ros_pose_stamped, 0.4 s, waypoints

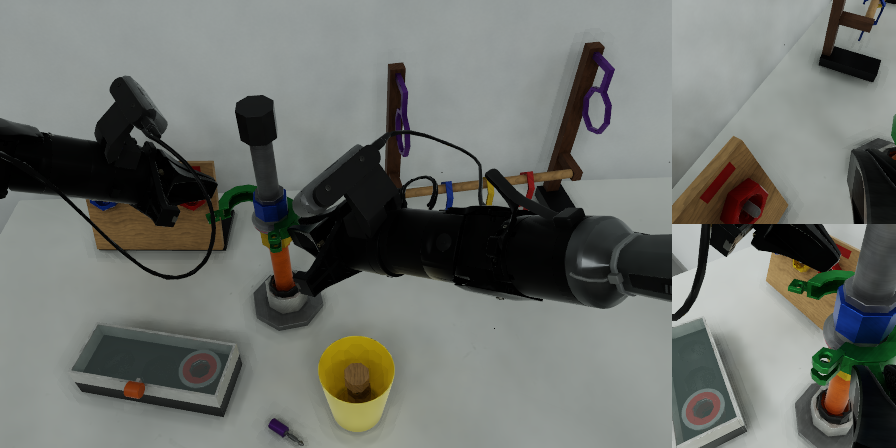R 413 77 160, 57 69 -44, 77 -64 0, 10. L 492 194 157, 42 -70 -58, -86 -52 0, 0. Camera 10 33 579, 70 2 -71, -1 -100 -4
right_pose: {position: {x: 0.4129, y: 0.0767, z: 0.1603}, orientation: {x: -0.766, y: -0.363, z: -0.481, w: 0.225}}
right_gripper: {position: 0.0098}
left_pose: {position: {x: 0.4916, y: 0.1945, z: 0.1574}, orientation: {x: 0.775, y: -0.436, z: 0.397, w: 0.225}}
left_gripper: {position: 0.0000}

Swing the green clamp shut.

right_pose: {position: {x: 0.4129, y: 0.0764, z: 0.1605}, orientation: {x: -0.768, y: -0.360, z: -0.478, w: 0.230}}
right_gripper: {position: 0.0000}
left_pose: {position: {x: 0.4564, y: 0.1749, z: 0.1524}, orientation: {x: 0.775, y: -0.441, z: 0.397, w: 0.220}}
